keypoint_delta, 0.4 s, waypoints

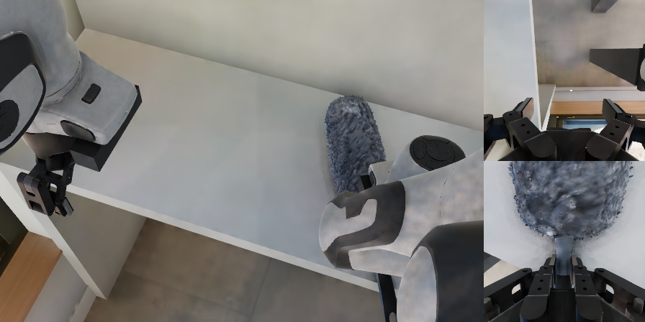R 245 879 356, 0 100 -1, 99 0 15, 15. L -193 553 323, -2 100 1, -35 0 -94, 85. Camera 907, 0 85 53, 100 0 0

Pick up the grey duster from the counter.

R488473486515500503486500497 L496514520540496515492503452
